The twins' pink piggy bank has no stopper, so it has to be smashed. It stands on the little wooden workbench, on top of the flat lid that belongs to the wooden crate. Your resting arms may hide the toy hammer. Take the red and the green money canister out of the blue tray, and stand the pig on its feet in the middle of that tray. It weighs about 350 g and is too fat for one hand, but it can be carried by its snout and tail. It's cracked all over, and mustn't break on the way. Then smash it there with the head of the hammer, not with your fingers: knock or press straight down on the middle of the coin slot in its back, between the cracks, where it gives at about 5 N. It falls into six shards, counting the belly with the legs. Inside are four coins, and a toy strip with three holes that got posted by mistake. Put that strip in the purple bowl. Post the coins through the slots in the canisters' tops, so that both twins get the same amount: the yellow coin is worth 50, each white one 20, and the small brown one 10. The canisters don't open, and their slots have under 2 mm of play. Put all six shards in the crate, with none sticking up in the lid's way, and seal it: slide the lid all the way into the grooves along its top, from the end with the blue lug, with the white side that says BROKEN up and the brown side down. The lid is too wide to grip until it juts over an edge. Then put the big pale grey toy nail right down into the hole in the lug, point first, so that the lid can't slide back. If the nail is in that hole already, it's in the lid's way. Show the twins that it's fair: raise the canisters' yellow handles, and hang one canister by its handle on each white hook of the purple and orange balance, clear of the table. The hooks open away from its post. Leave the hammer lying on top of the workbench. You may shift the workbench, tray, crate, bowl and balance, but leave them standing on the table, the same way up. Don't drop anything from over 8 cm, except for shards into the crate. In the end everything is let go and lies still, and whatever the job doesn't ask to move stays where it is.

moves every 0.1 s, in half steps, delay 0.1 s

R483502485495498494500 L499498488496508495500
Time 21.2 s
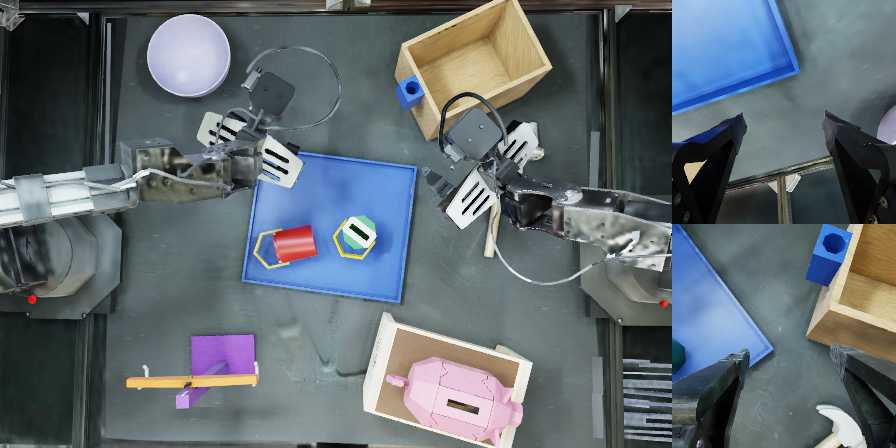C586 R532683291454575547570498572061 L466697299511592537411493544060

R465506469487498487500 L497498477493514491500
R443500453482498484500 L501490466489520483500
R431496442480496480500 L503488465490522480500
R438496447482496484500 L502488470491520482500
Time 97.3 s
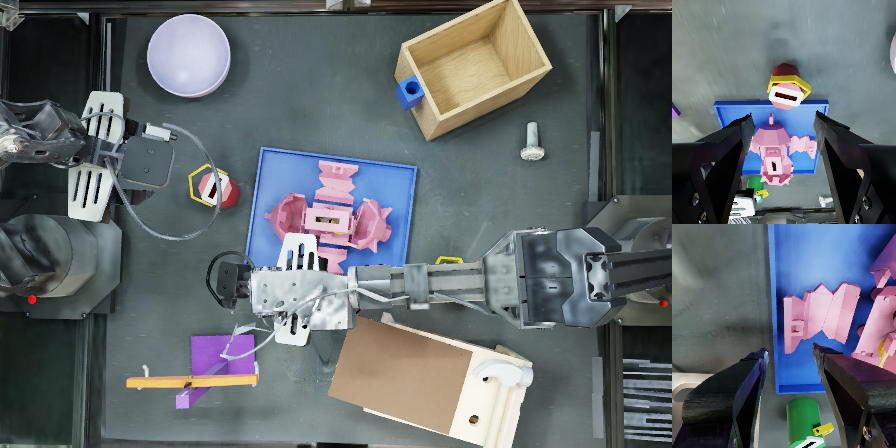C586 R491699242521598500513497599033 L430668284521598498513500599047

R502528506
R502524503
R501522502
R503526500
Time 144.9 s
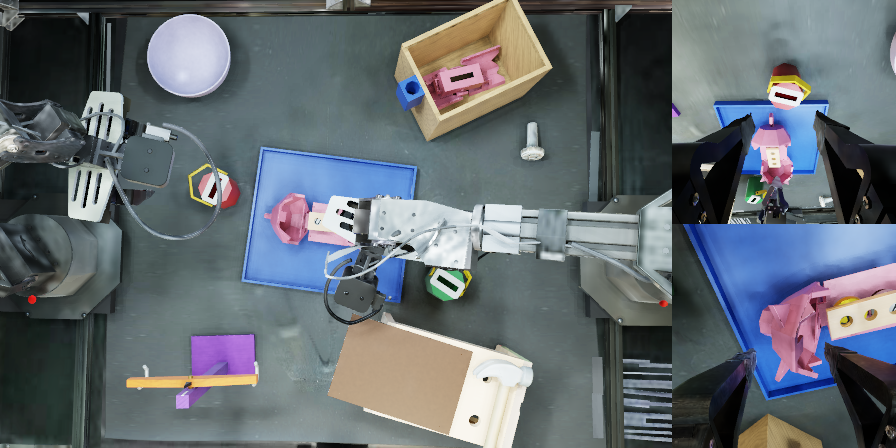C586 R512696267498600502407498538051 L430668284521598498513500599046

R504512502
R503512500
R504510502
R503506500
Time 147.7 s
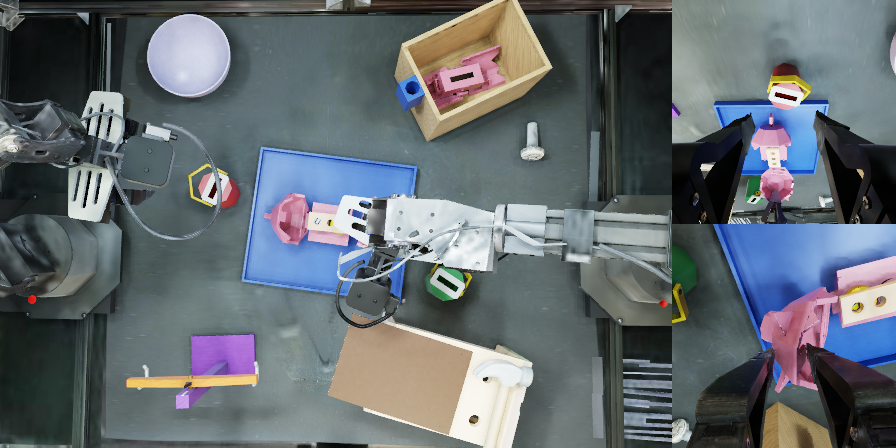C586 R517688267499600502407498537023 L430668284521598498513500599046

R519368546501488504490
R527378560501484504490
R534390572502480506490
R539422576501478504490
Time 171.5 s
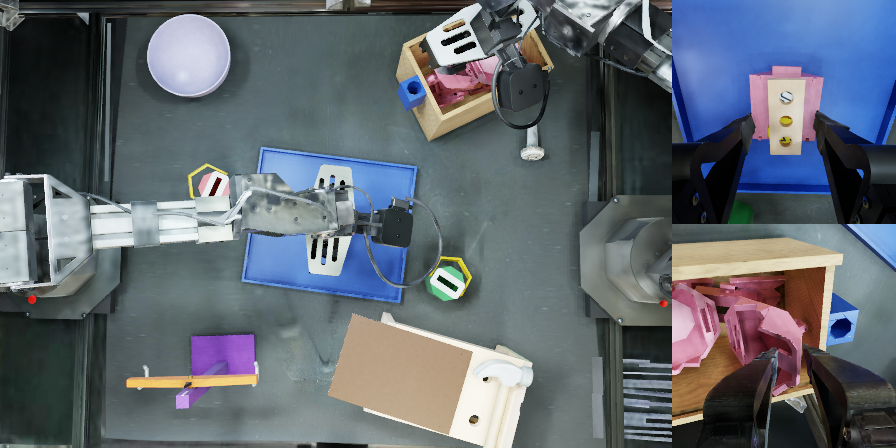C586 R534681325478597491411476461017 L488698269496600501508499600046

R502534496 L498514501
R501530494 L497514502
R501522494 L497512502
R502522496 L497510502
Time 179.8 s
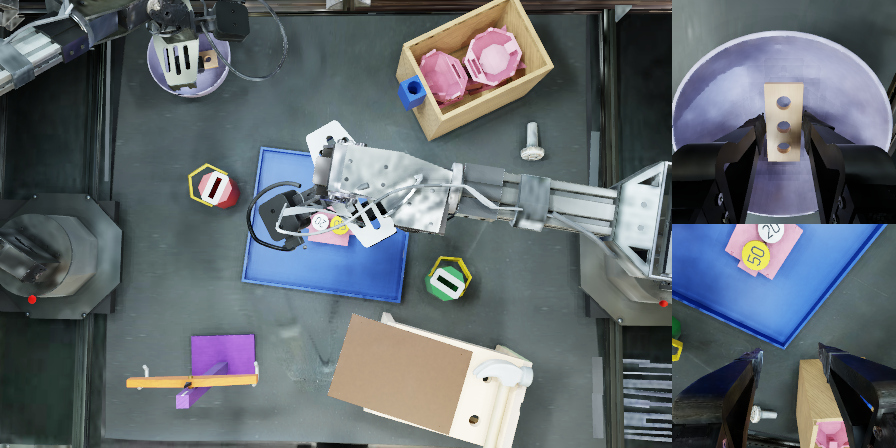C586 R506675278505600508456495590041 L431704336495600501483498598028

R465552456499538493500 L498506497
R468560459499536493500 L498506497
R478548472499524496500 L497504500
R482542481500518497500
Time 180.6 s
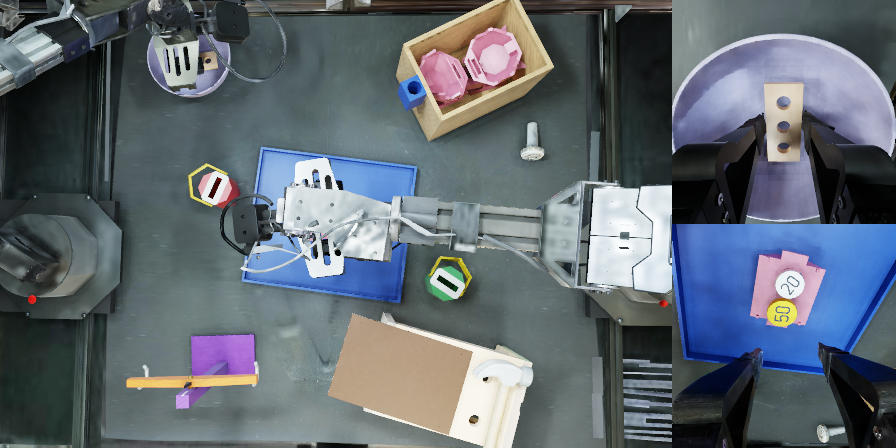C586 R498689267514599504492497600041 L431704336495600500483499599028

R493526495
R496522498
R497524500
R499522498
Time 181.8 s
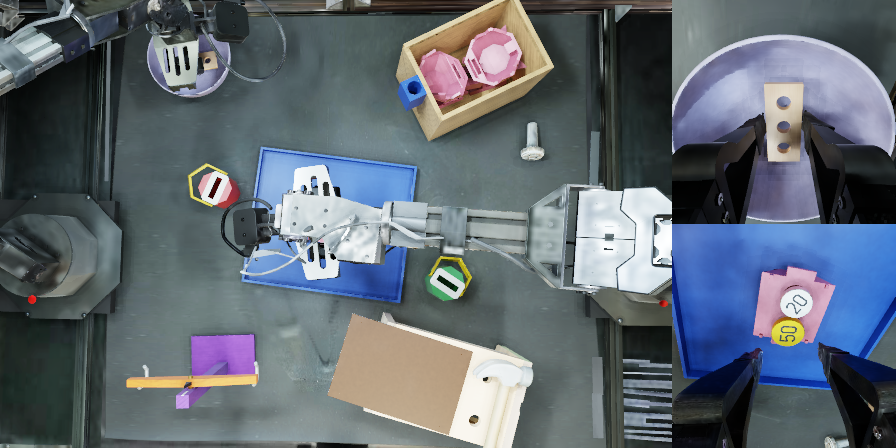C586 R497695266514599504493497600041 L431704336495600500483499599028

R502506499
hold
hold
hold
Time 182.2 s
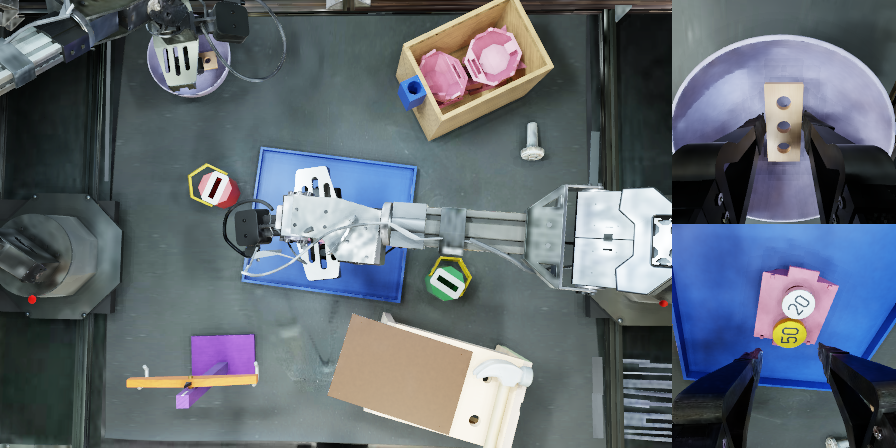C586 R497696266514599504493497600041 L431704336495600500483499599028

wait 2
R501510502500502500507 L501500502498498501513
R504518502500502500507 L501500502498498501513
R504522502 L501498502500498500509
R502518503 L504494505
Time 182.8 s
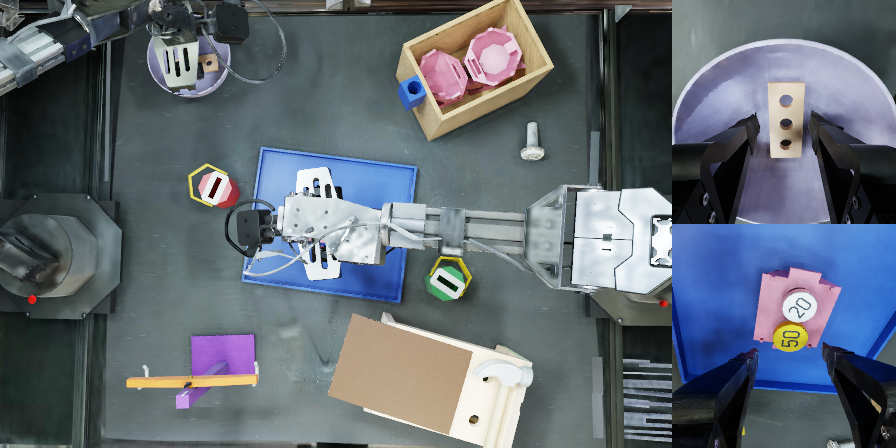C586 R497698266515599504494497600047 L431705335494600499483500599039

R501516504 L504494505
R500516503 L504494505
R501514504 L502496503
R500512503
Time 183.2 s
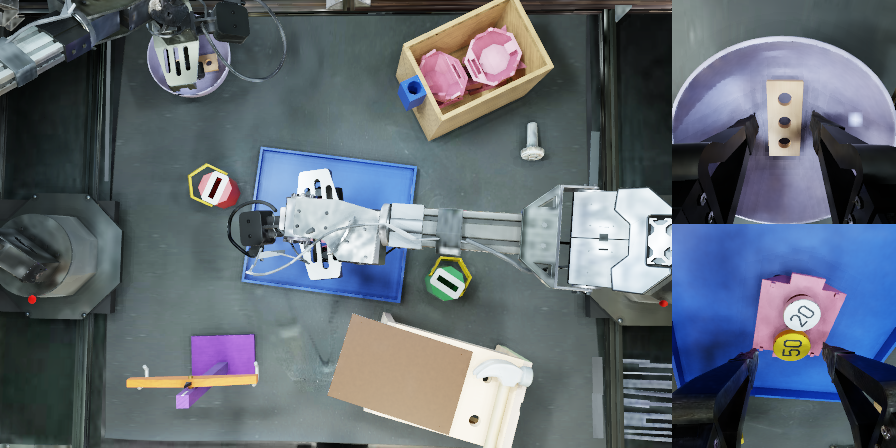C586 R498701265515599504494497600048 L431705335494600499482500598041

R501512504
R502510503
R501504504
hold
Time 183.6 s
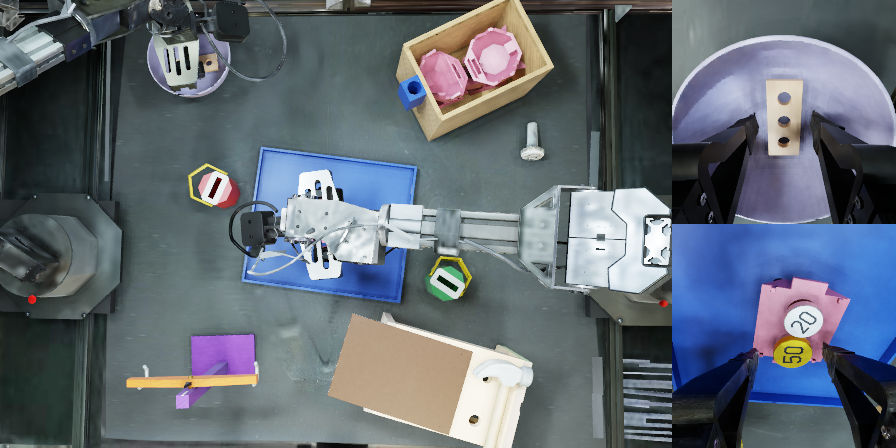C586 R498703265515599504494497600048 L431705336494600499482500598041

hold
hold
R501500504
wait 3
R500498503500500500478
R500500503500500500478
R498496501500500500488
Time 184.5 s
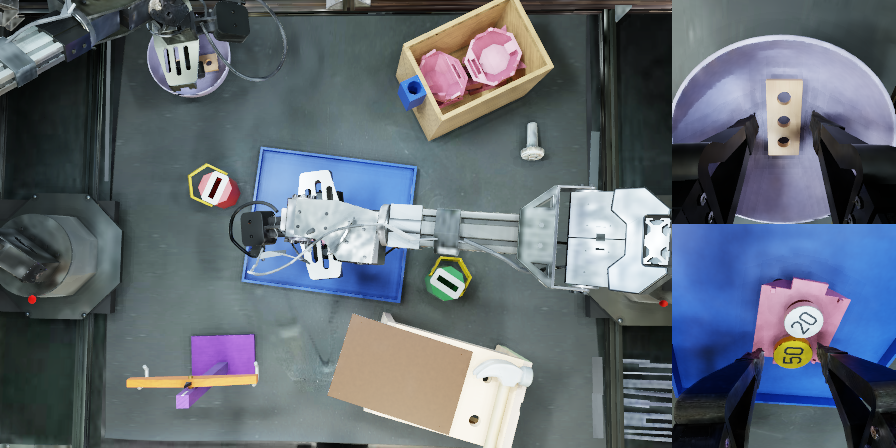C586 R498703265515599504494497600035 L431705336494600499482500598041

hold
hold
hold
R498500501500500500506
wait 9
R496476501500500503500 L502472503502502499500
R492452503499500506500 L503444508504500499500
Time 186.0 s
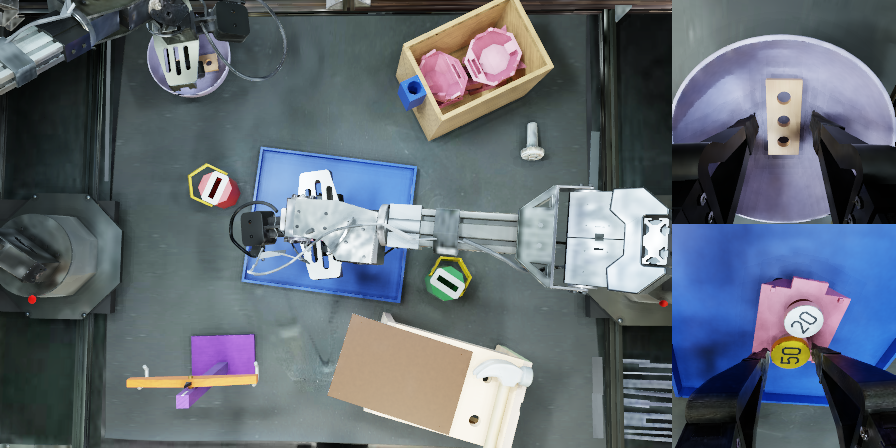C586 R498703265515599504494497600031 L431704336494600500482499598041

R482446504496500518500 L504422505506502498500
R474446503492502529500 L503416500507502499500
R478456505494502528500 L502434499
R477466506494504531500 L500458487514508502500
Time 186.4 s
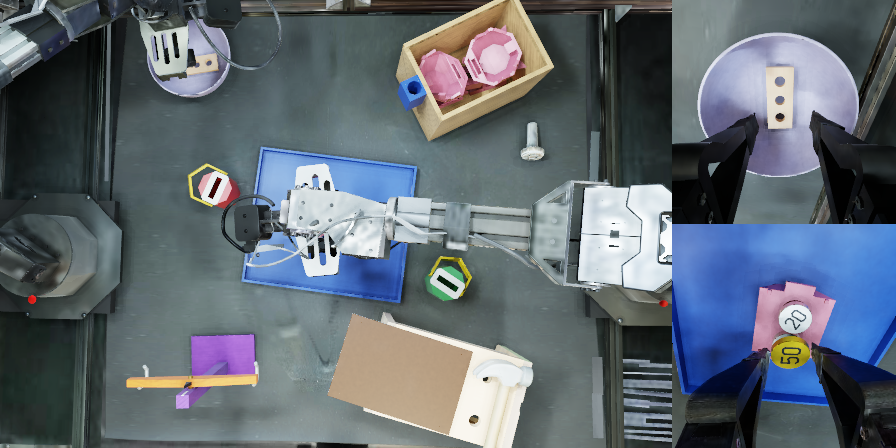C586 R494698266506600501495499600031 L431692336495600503482496598041

R471474505490504536500 L500476477525514506500
R464472506491504543500 L501490469532520505500
R461470508492506545500 L500500467532522502500
R459470507493508543500 L496506470533524497494
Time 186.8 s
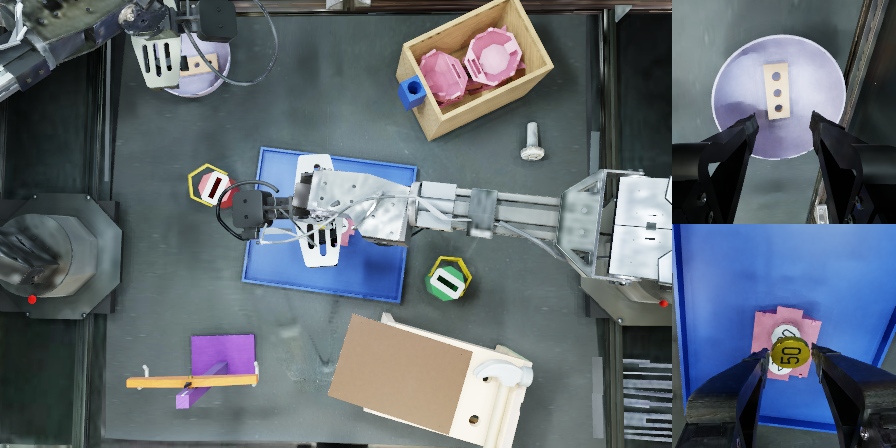C586 R489696268486599497498503600031 L431686334495598519490480597041

R460470504493510543500 L495508471532524495494
R459470507496510544500 L496510470531526494494
R458470508496510544500 L497512467528526491500
R458470508499512544500 L497514467527526489500
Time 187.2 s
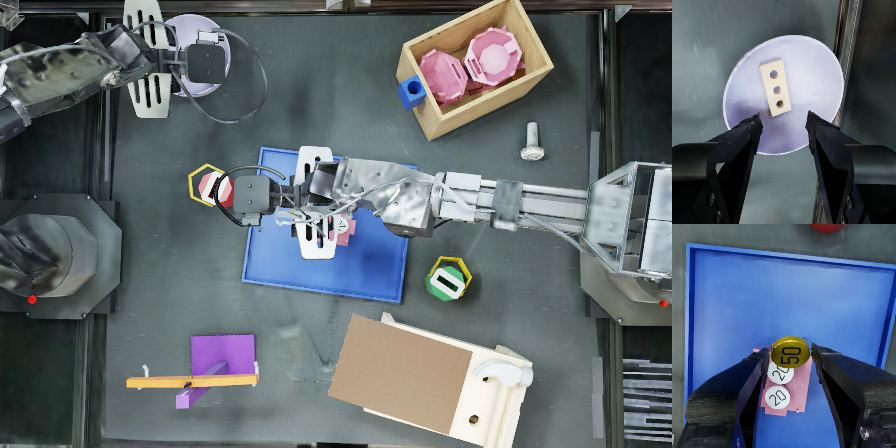C586 R481694270462592495502506600031 L430685330504592540501460592034

R456470509499514544500 L498512466529528488500
R456468509501514543500 L497514464527528489500
R457468511503514543500 L499514463527528489500
R457474511505516542500 L497516461524528486493
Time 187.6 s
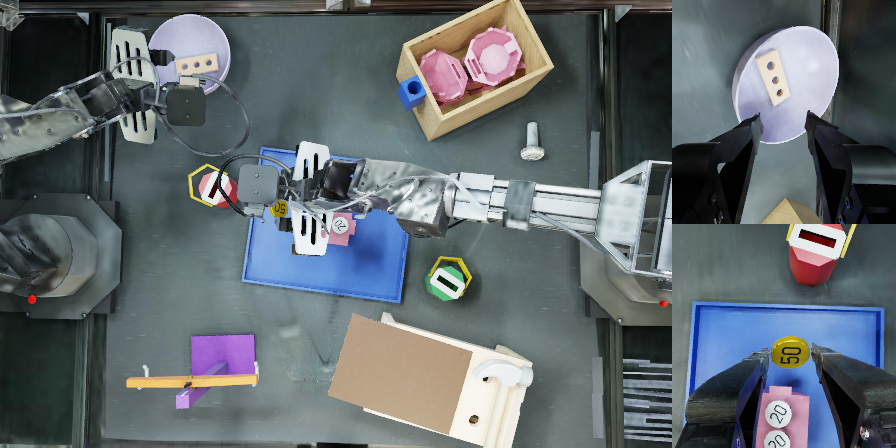C586 R472692272440580499508507599031 L429685326519581555510443581033

R459482509505516539500 L497516461522530485494
R457480506508516539500 L497518457516532482494
R456482499508516539500 L491520456512532480500
R458488495510516535500 L488522453504528476494
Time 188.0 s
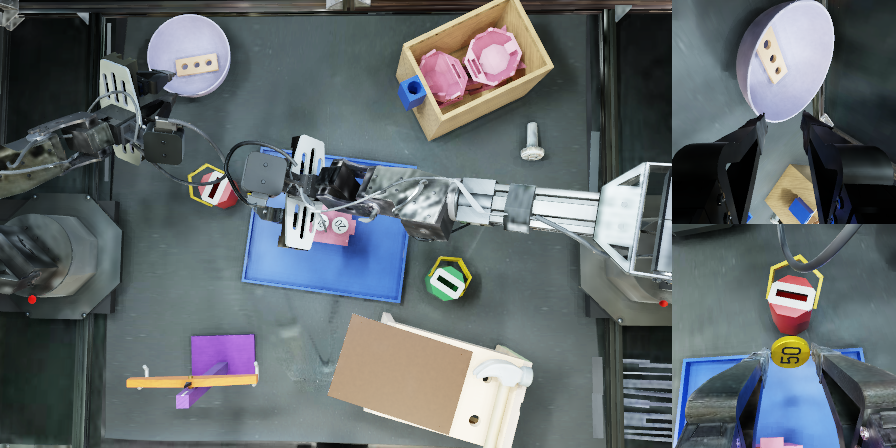C586 R463688276423563510518506598031 L430684320540568561515430569025

R459490497512516534500 L488524449499526473500
R459488499512518534500 L488522446489524473494
R456484502513520536500 L487524444480522475500
R456484499514520534500 L488526449470522481500
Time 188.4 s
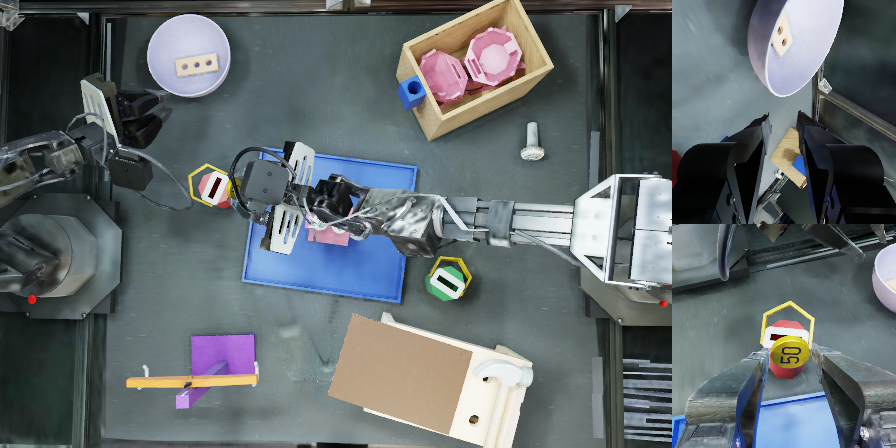C586 R455686279413544523528504596031 L428685314560558555512426566018

R454476500516520536500 L494524454464522483500
R458482498514520534500 L493528455460520485495
R459484497514520534500 L495522461460520485495
R472498494511514524500 L494518464460518485500
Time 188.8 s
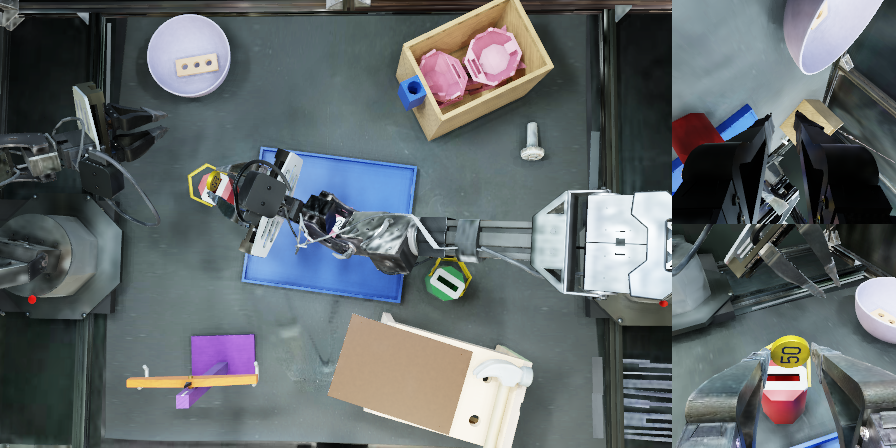C586 R448684282411524538540503592031 L427687307573558537512436576014

R484512490507506515500 L496518465458518485500
R493516488503500508500 L495518468458518485500
R499516486501498502500 L495518471456516483500
R497502487 L495518471455516485500
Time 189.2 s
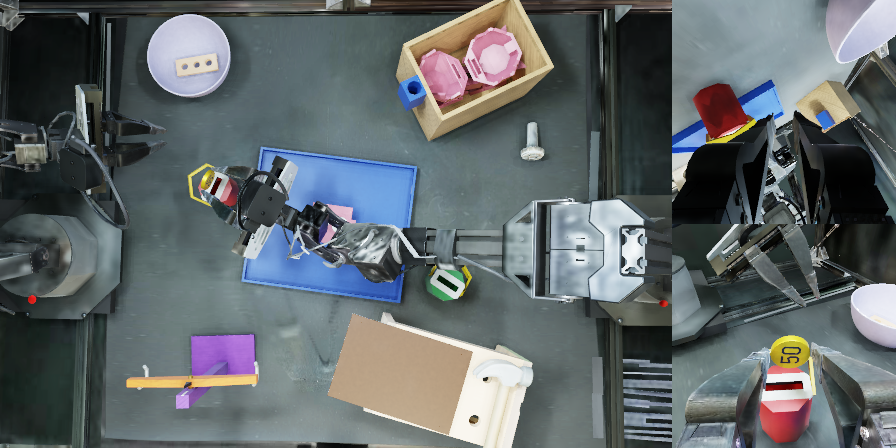C586 R445688282411516544545502590031 L427689302581557516517453586012

R497496487 L496520472456516486500
R498494484 L499520476456516486500
R499492486 L498518478457516488500
R497492487 L498518478457518488500
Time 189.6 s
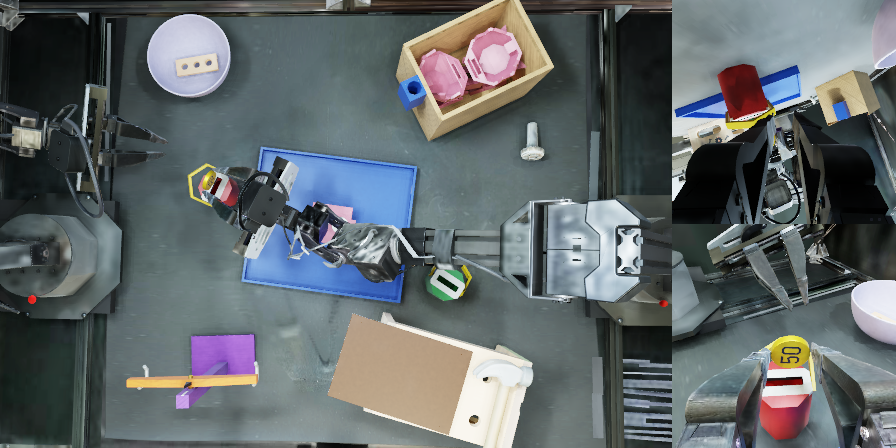C586 R445689282412516544545502590031 L427692298585552494523472593012

R497490487 L497518477459520489500
R500492490 L498522478459522489495
R499492496 L500524477461522490495
R500496497 L502518483473516491500
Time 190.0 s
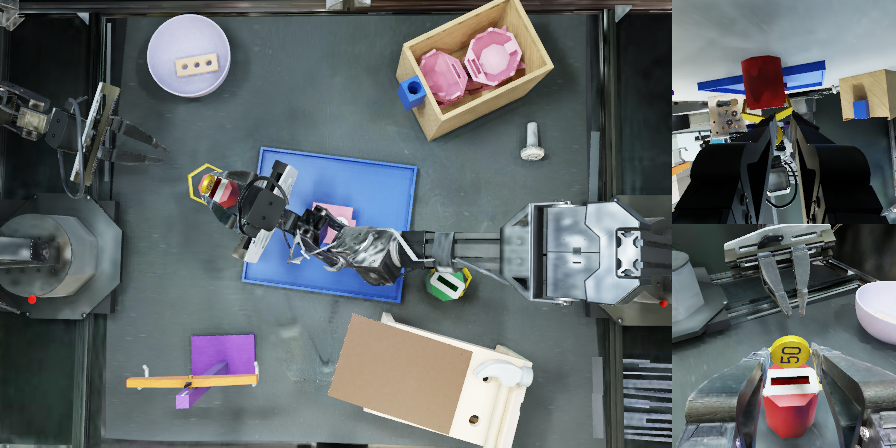C586 R445689281411516543544502590031 L427695296586545476532489594009

R500494500 L505518483481510495500
R500494500 L506518485488506497500
R500494500 L506520485490504497500
L506520485490504497500
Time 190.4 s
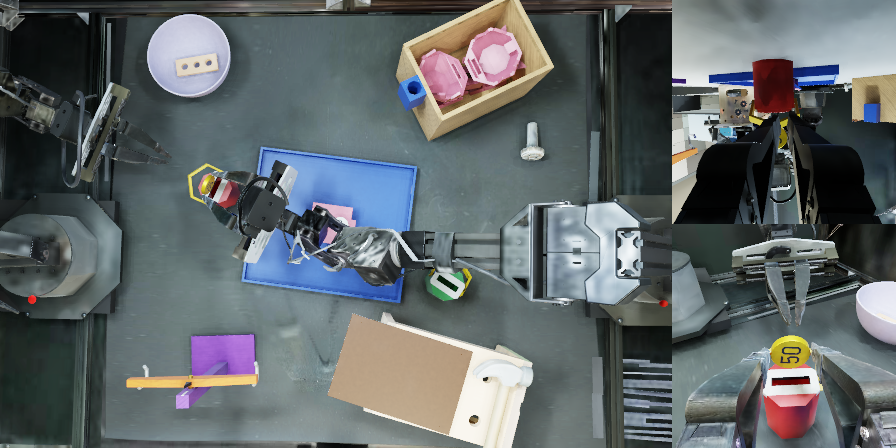C586 R445689281411516543544502590031 L427698294586539466538498592004

R500496500 L506520485492502499500
R500496500 L508520484493502498500
L508514484493500498500
L505510483493500498500
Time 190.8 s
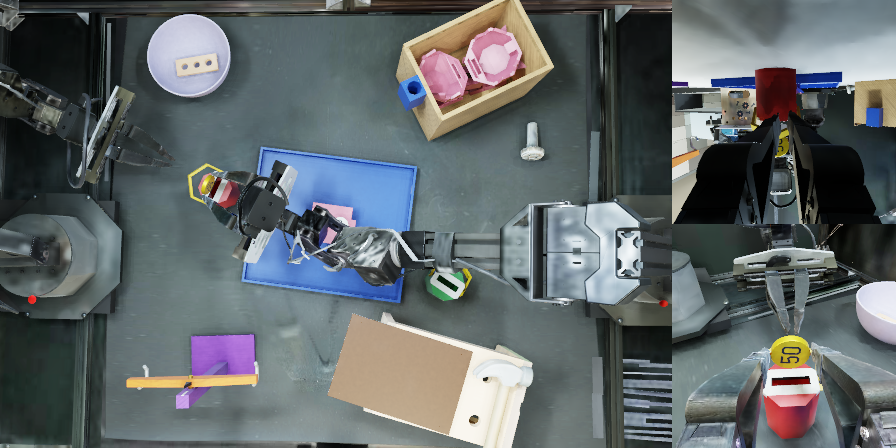C586 R445689281411516543544502590031 L427701294585538465539499592004

L503506485493502498500
L504504482492502499500
L503504485492502499500
L504504482493502498500
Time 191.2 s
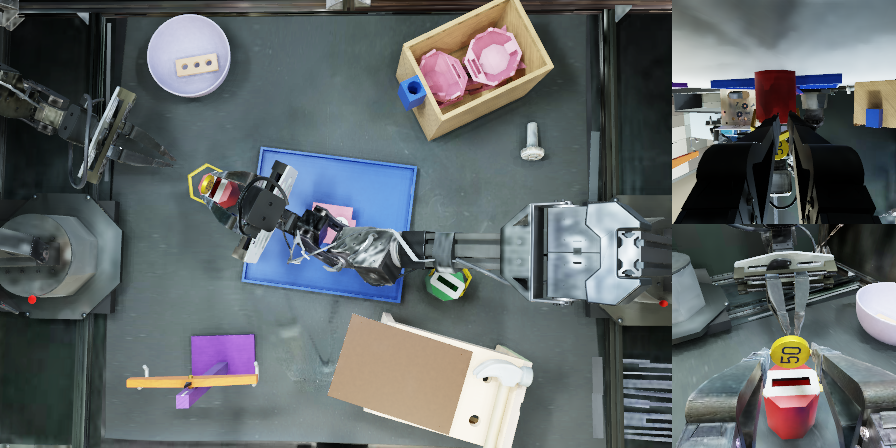C586 R445688281411515543544502590031 L427702294585538465539499592004

L503502488
L503500490
L501500494
hold
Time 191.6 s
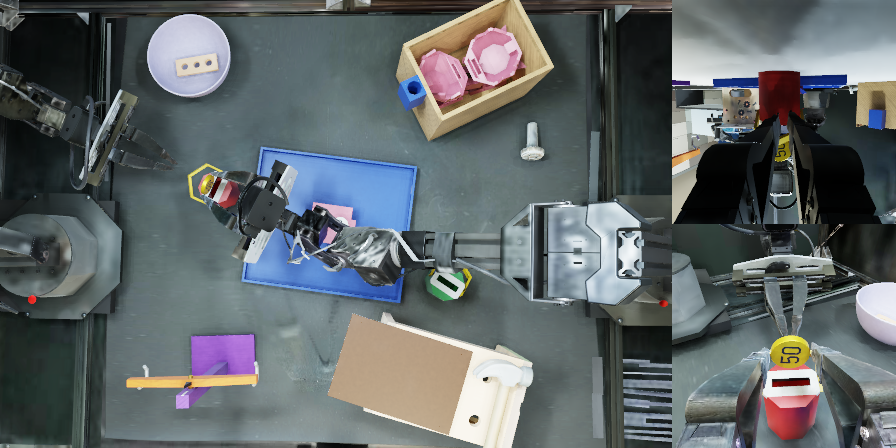C586 R445688281411515543544502590031 L428702292585537463539501592004

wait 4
R501508502
R501514502
R501518502499500498500
R501520502
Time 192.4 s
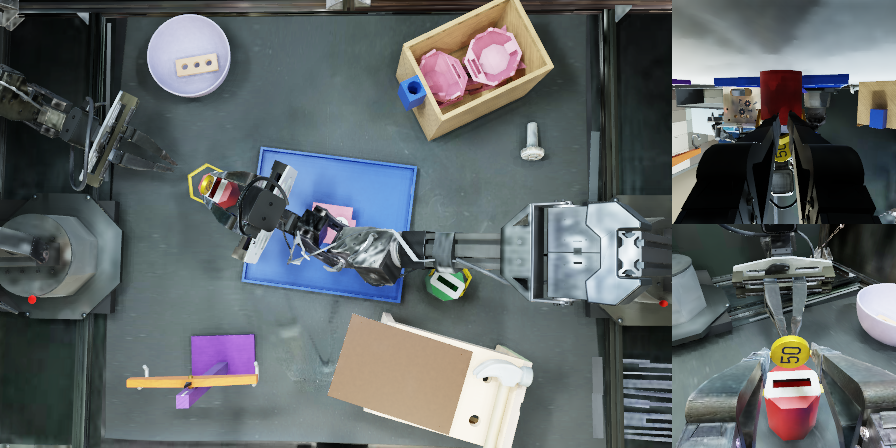C586 R445688280411515543543503590031 L428702292585536463540501592004

R502526499
R502532499
R501534502
R502540503
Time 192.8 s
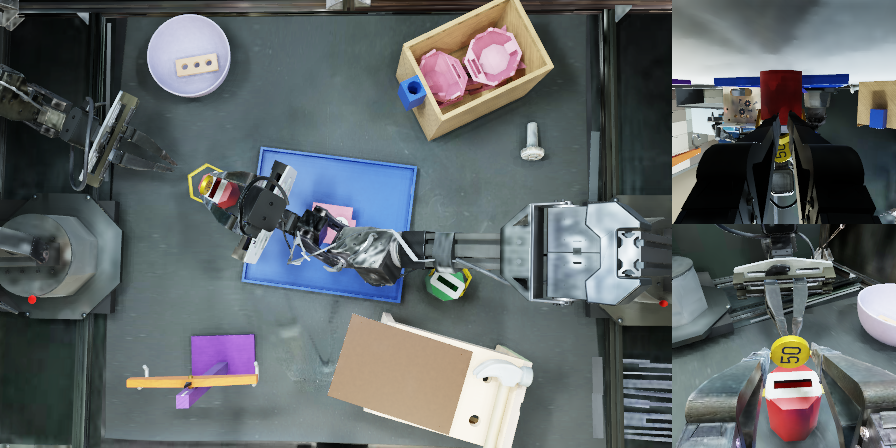C586 R445688280411514542543503590031 L428702292585536463540501592004

R502534503
R502528503
R502526503
R502528503
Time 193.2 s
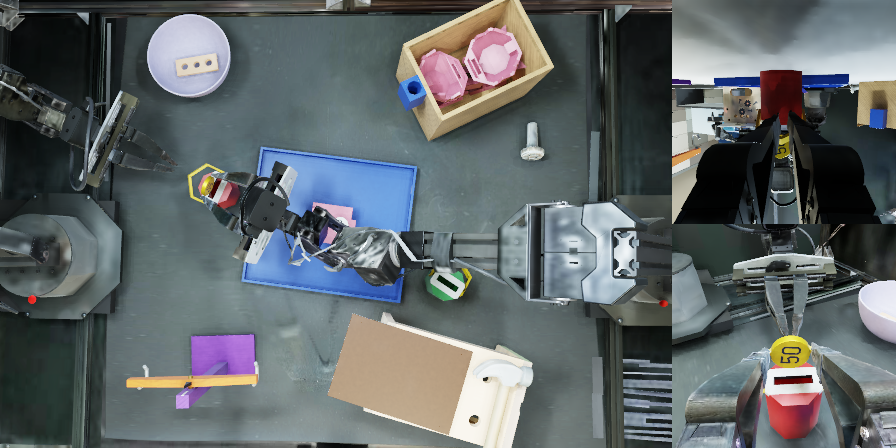C586 R445689280411514542543503590031 L428702292585536463540501592004

R502528503
R503520500
R500508503
R500506503
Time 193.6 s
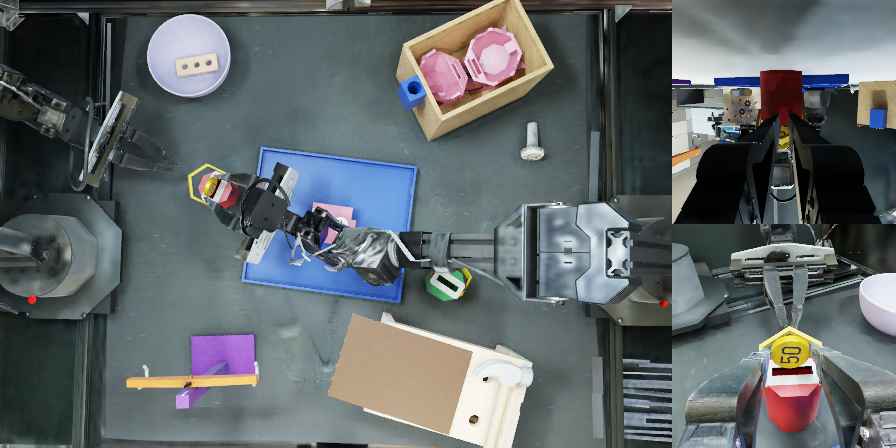C586 R445692280411516542543503590031 L428702292585536463540501592004

hold
hold
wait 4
R500504500
R499510498
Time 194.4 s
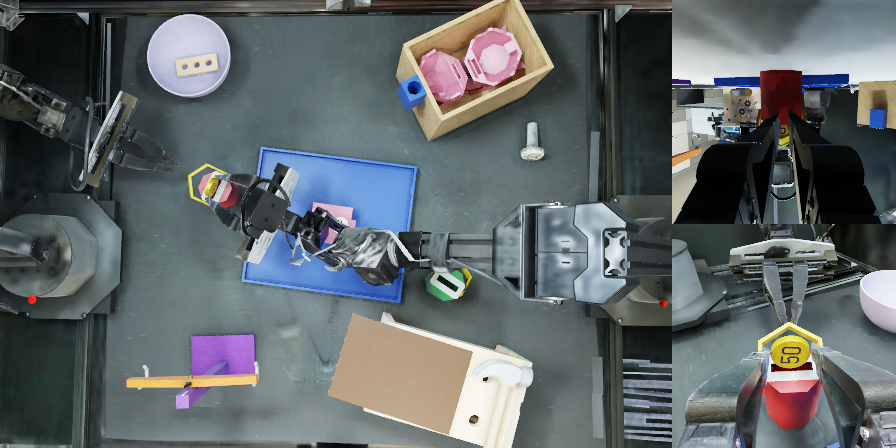C586 R445693280411516542543502590031 L428702292585536463540501592004

R500512500
R498506501
R498506501
hold
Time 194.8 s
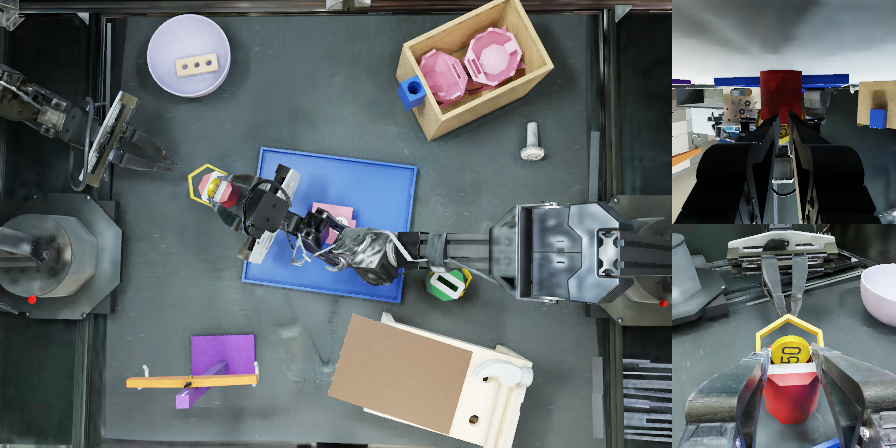C586 R445695280411517543543502590031 L428702292585536463540501592004

hold
hold
hold
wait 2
R499498498500498500514
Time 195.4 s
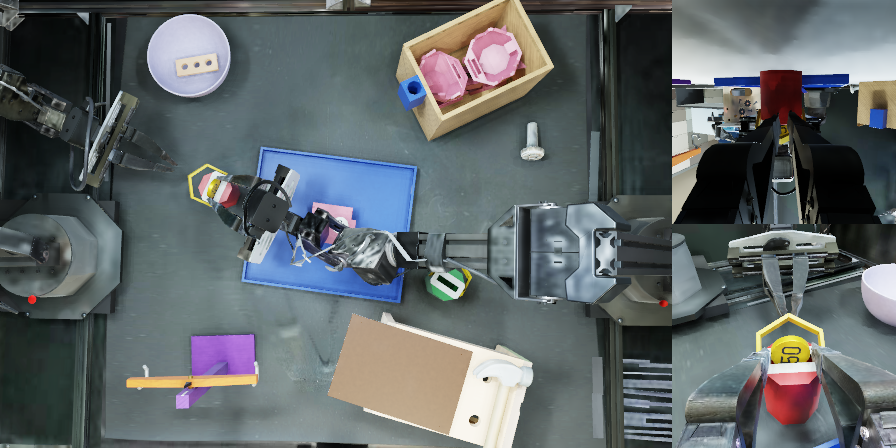C586 R445696280411516542543502590031 L428702292585536463540501592004

R500498500500500500513
R508480497500498497508
R516460495
R527456492502490486500
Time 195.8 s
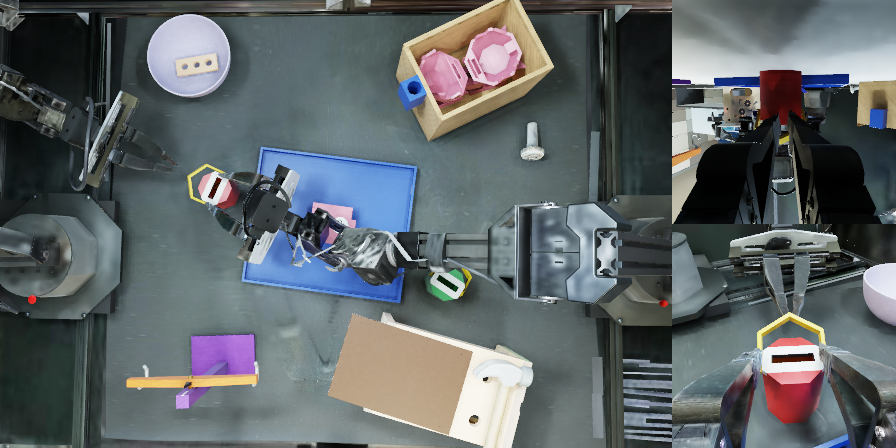C586 R446695280411517542543502590042 L428702292585536463540501592004

R534460488503482475500
R535474490505476468500 L511500491
R536486497504476466500 L522498485
R536490497507476467500 L538498477
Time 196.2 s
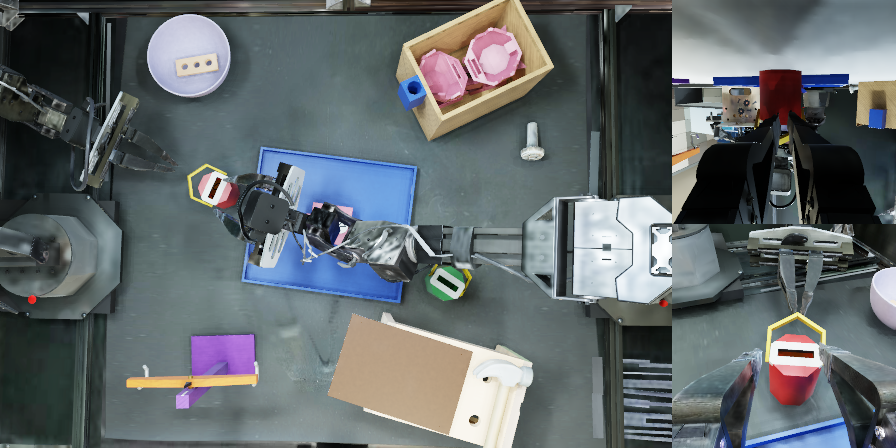C586 R450691277410530532532495595042 L429702291586536463539501592004

R538492496507476467500 L547496476
R538490496508476468500 L544494481
R536490494506474469500 L536492484
R535488496508474468500 L524478491
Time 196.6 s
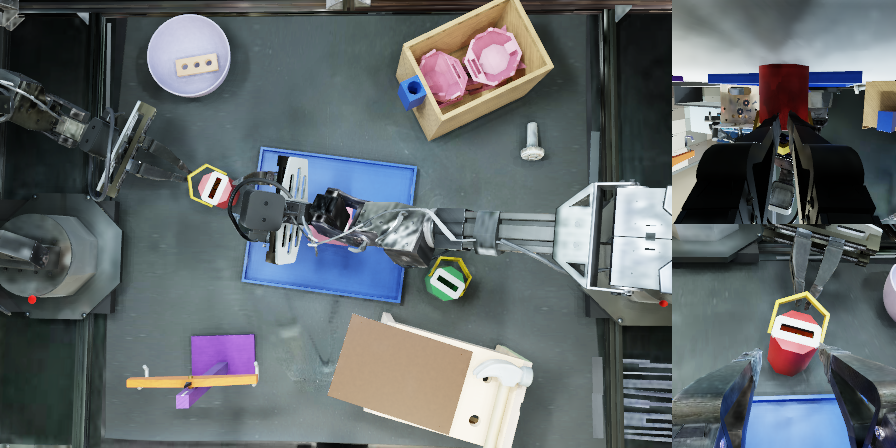C586 R456691275414547520515486598042 L436702287585536463539502592004

R535488496511474469500 L515464493
R532482498511474471500 L515456496
R529482495509474473500 L518454491
R529480495507476474500 L523462487
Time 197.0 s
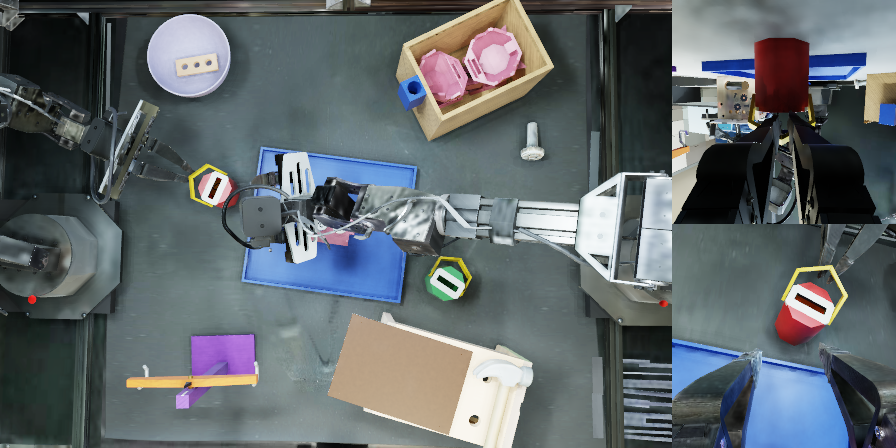C586 R463693273423563509494479597042 L438696287586537463539501592004

R529478495509476473500 L526468487
R530482496512476473500 L526478487
R529482498512476473500 L525486490
R530488496513476472500 L522492493
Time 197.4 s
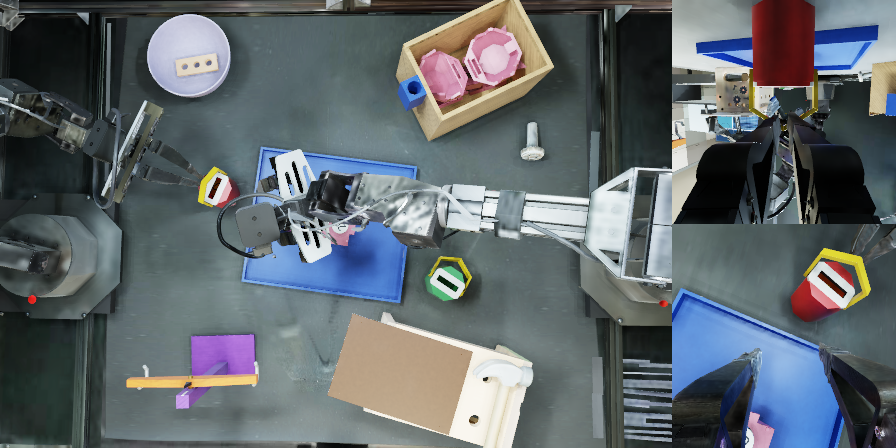C586 R468693272433575503477476594042 L442691285585536463539501592004

R532494498512476470500 L518494494
R532494495514474469500 L501498504500500500517
R531498494512474467500 L486500514500500500517
R531502491512476467500 L475510520500498500527
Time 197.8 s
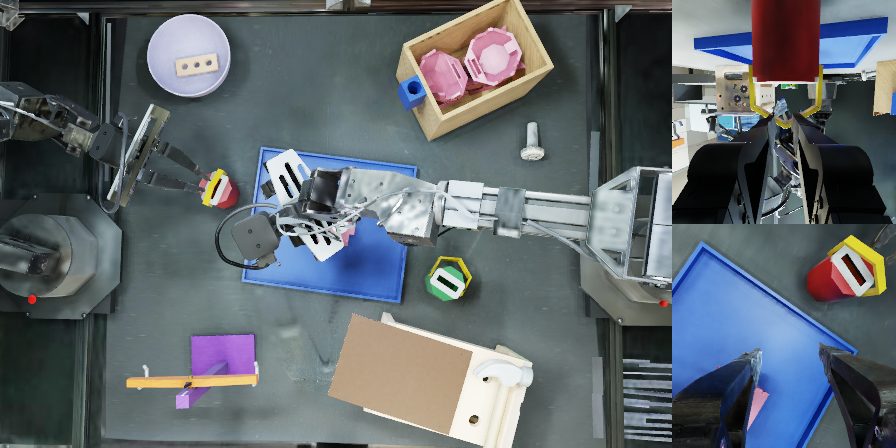C586 R474691272450587500457474586042 L444691283585536462540501592015

R531506488511476466500 L470518524500498500519
R532504485511474466500 L473528524503498500528
R531504481511474466500 L476536521503500500519
R530502484514476466500 L490550516503500500515
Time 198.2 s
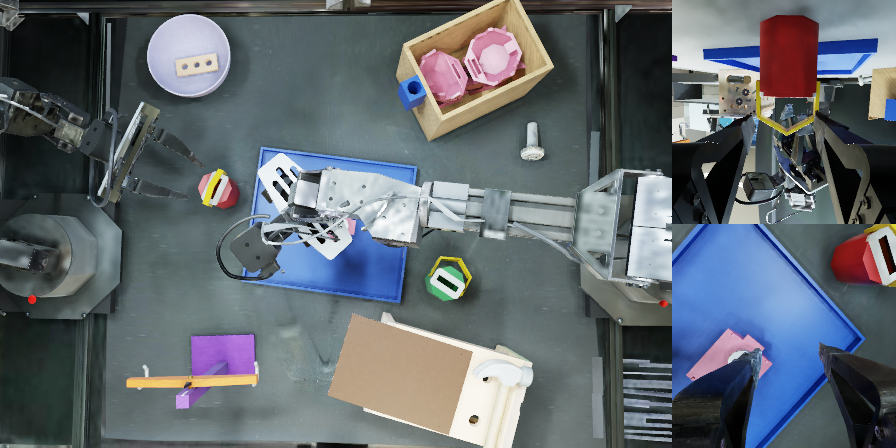C586 R480691272468595502440478577042 L439694285585536462540503592050

R532504482514476466500 L500558513504500499506
R522500485508484478500 L505540509
R523502487509486475500 L508532507
R526500487511482471500 L512530506
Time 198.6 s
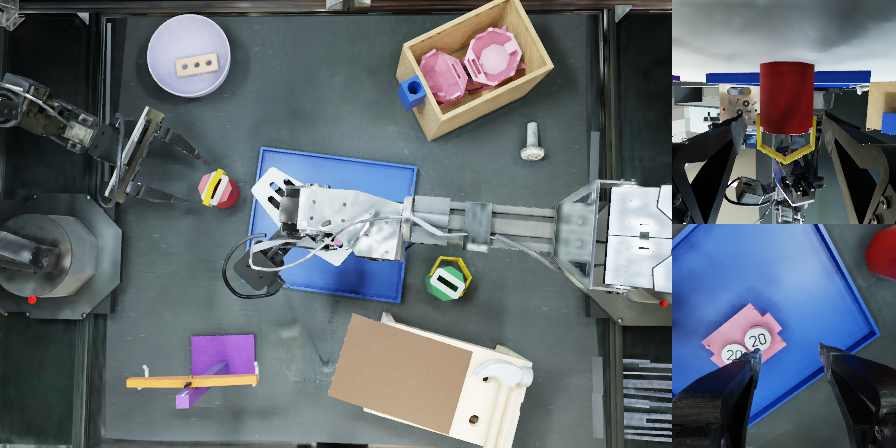C586 R484691271484598506429484568042 L438702286585536463539502592060

R532506485513480464500 L512526503
R532510482512480463500 L510522503
R523508487507486474500 L507514505
R515510490503492485500 L505506506
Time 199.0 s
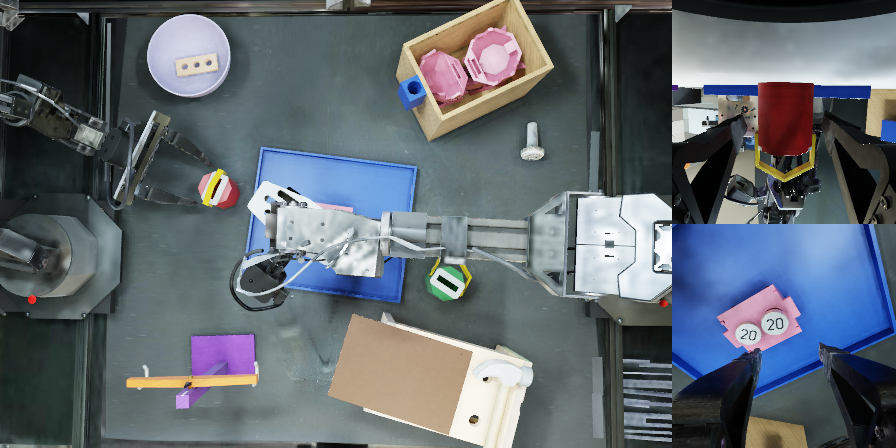C586 R489692270502599513420494560042 L439706285585536463539503592060

R509514493501496492500 L504504505
R509518493501496494500 L504502505
R508518491 L502502506
R511518491498496494500 L504502505
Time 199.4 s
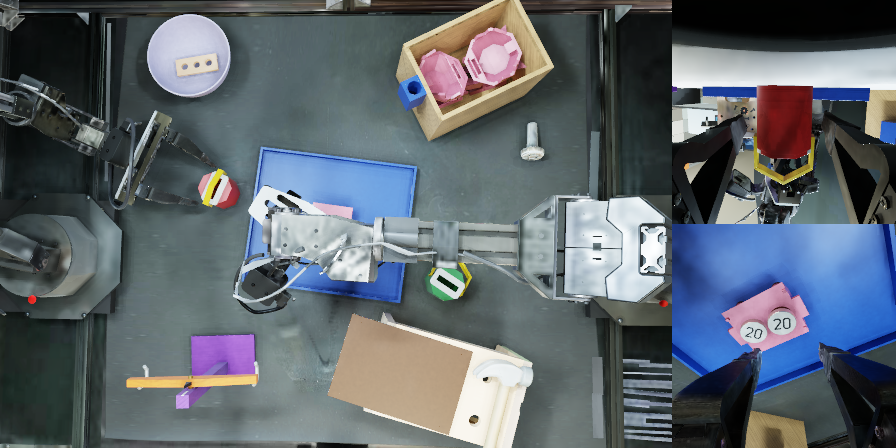C586 R490693270505599515419495558042 L439707285585536463539502592060

R508518491498498494500
R505518491
R504514492
R505506491
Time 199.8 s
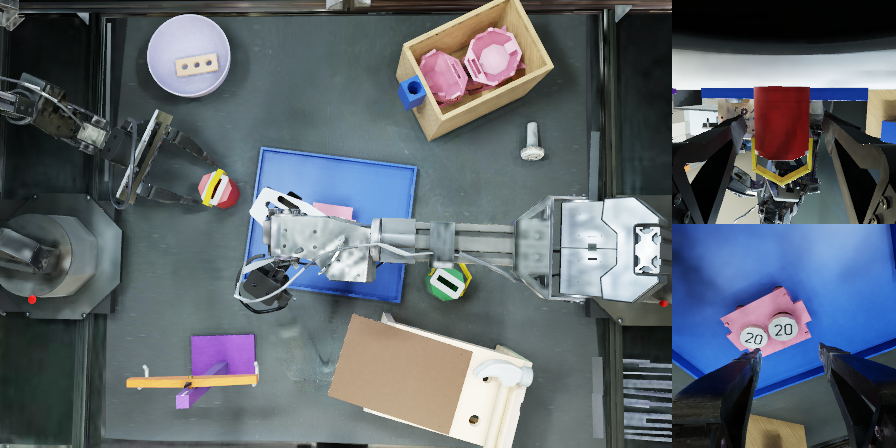C586 R490696270506599515418497558042 L440707286585537463539501592060

R504498492
R503498490
R504502492
R503502490
R501500494
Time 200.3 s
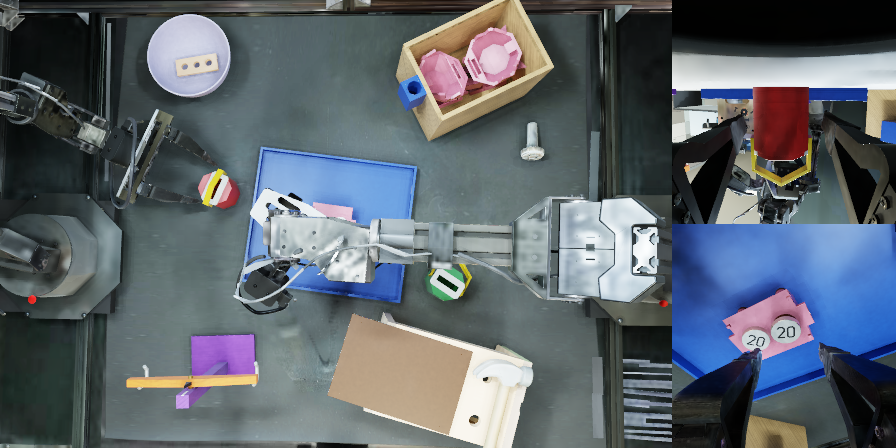C586 R490696269507599514418497558042 L440707286585537463539501592060

hold
hold
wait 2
R501510502 L513498490
R500520500 L520498484497500500500
